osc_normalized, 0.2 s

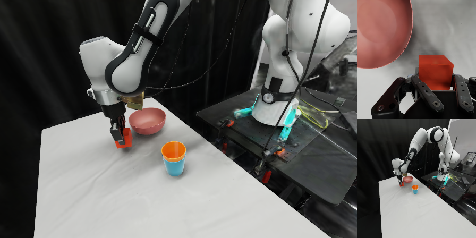R 594 -225 59, 0 1 -100, 37 93 1, 55. Camera 649 288 459, -43 -71 -57, -85 53 -3

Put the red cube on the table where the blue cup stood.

[0.000, -0.016, -0.036, 0.000, 0.000, 0.000, 0.67]
